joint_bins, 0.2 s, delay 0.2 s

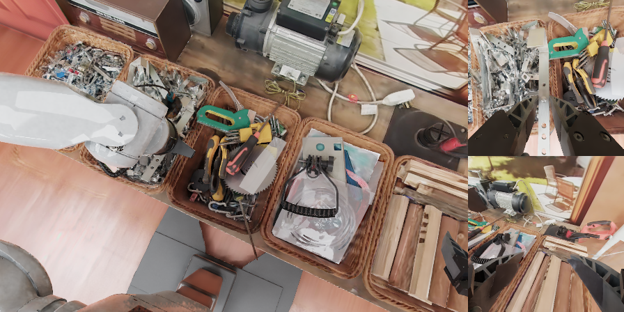R joints -127 -44 152 -121 35 53 52, 359 -414 242, 76 29 -58, 36 -93 1, 79. L joints 144 33 -143 -133 -167 20 72, 331 181 155, 25 8 -96, -7 -99 -10, 19. Camera 185 -38 779, 26 12 -96, 41 -91 0

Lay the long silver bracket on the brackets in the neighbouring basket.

128 128 128 128 128 128 128 255 124 113 140 146 148 155 113 0
